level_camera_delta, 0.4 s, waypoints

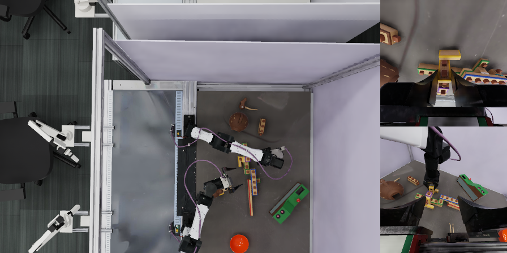R 218 1760 -239, 94 7 33, 34 -19 -92, 89. L 359 1931 -143, 16 99 2, 29 -3 -96, 31. Camera 2009, -3 100 2, 100 3 0

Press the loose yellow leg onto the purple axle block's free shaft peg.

R520529536512514498499 L500490498503498494469
